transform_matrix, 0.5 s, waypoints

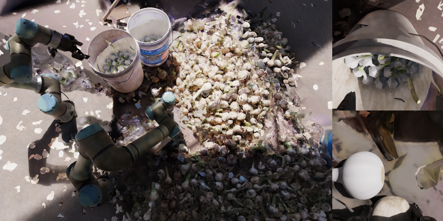R 641 -81 13, -1 0 -100, 50 87 -1, 45. L 374 361 426, 48 -2 -88, 3 100 -1, 88. Camera 448 -375 1352, 14 23 -96, 86 -52 0
right matrix: -0.867 0.498 -0.006 0.641 0.498 0.867 -0.003 -0.081 0.004 -0.006 -1.000 0.013; gripper: 0.045
left matrix: -0.878 0.026 0.477 0.374 0.017 1.000 -0.024 0.361 -0.478 -0.013 -0.878 0.426; gripper: 0.088

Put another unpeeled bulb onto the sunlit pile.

right matrix: -0.929 0.358 0.089 0.670 0.358 0.934 -0.017 -0.105 -0.089 0.016 -0.996 0.143; gripper: 0.004
